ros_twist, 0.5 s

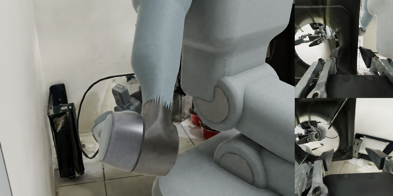R 329 -52 452, 5 91 -40, 100 -5 1, 77. L 157 2 442, 7 -93 36, -100 -7 0, 45. Camera -484 672 762, 69 -59 -42, -65 -76 0

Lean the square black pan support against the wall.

right_twist: {linear: {x: -0.012, y: 0.017, z: 0.025}, angular: {x: 0.00, y: 0.03, z: 0.20}}
right_gripper: {position: 0.078}
left_twist: {linear: {x: 0.000, y: 0.000, z: 0.001}, angular: {x: 0.00, y: 0.00, z: 0.00}}
left_gripper: {position: 0.000}
